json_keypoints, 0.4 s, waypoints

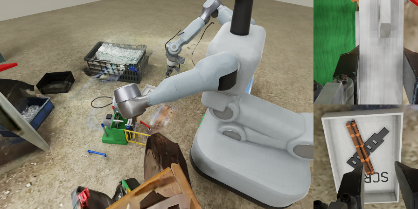R 432 -264 239, 17 2 -99, -11 99 0, 28. L 494 189 166, 12 -31 -94, -92 -40 1, 29. Camera -36 773 1090, 34 -62 -71, -88 -48 0
{"right": {"points": [412.4, -265.8, 356.8, 434.8, -287.6, 238.5, 429.7, -240.0, 238.5]}, "left": {"points": [479.3, 226.4, 279.1, 471.5, 179.8, 166.1, 516.5, 199.2, 165.6]}}

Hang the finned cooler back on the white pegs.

{"right": {"points": [412.3, -265.8, 356.7, 434.7, -287.4, 238.4, 429.5, -240.1, 238.4]}, "left": {"points": [491.6, 226.9, 281.8, 497.8, 185.0, 169.0, 516.2, 192.9, 168.9]}}
